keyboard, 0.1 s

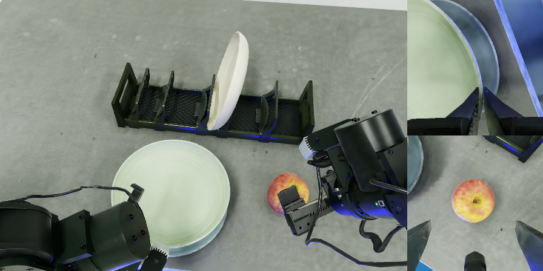R 168 500 251, -20 87 44, 91 0 41, 88. L -104 546 198, 26 87 43, -45 50 -74, 4. Camera 623, 0 81 58, 100 0 0

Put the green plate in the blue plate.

L> f1 x4
